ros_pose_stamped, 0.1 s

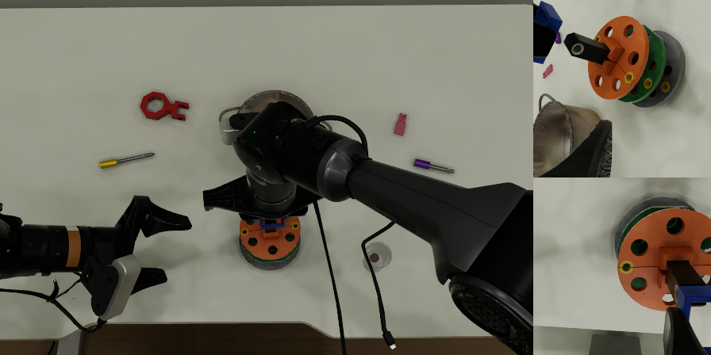R 250 -2 152, -1 1 -100, 13 -99 -1, 31. L 203 137 105, 16 -81 -57, -58 39 -72, 92. Camera 6 -3 885, 37 1 -93, 3 -100 0
right_pose: {position: {x: 0.2499, y: -0.0016, z: 0.1518}, orientation: {x: -0.998, y: -0.067, z: 0.003, w: 0.003}}
right_gripper: {position: 0.0312}
left_pose: {position: {x: 0.2029, y: 0.1371, z: 0.1051}, orientation: {x: 0.307, y: -0.830, z: 0.459, w: 0.073}}
left_gripper: {position: 0.0924}

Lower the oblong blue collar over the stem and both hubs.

right_pose: {position: {x: 0.2509, y: -0.0015, z: 0.1367}, orientation: {x: -0.998, y: -0.068, z: -0.001, w: -0.001}}
right_gripper: {position: 0.0264}
left_pose: {position: {x: 0.2030, y: 0.1370, z: 0.1051}, orientation: {x: 0.307, y: -0.831, z: 0.459, w: 0.074}}
left_gripper: {position: 0.0925}
